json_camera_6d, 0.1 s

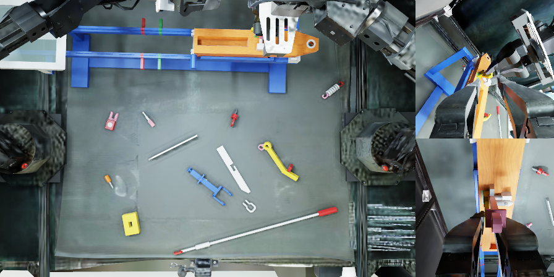R 102 -217 603, -8 -1 100, -2 100 0, 5. L 11 -257 574, 98 0 19, 16 51 -84, 22. Camera 839, 0 -2 -100
{"right": {"position": [0.102, -0.217, 0.603], "rotation": [0.997, 0.024, 0.078, -0.024, 1.000, 0.004], "gripper": 0.005}, "left": {"position": [0.011, -0.257, 0.574], "rotation": [0.099, -0.860, -0.501, 0.162, 0.511, -0.844], "gripper": 0.022}}

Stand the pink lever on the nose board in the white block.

{"right": {"position": [0.103, -0.217, 0.614], "rotation": [0.997, 0.027, 0.072, -0.027, 1.000, -0.005], "gripper": 0.000}, "left": {"position": [0.012, -0.256, 0.573], "rotation": [0.102, -0.859, -0.502, 0.161, 0.512, -0.844], "gripper": 0.022}}
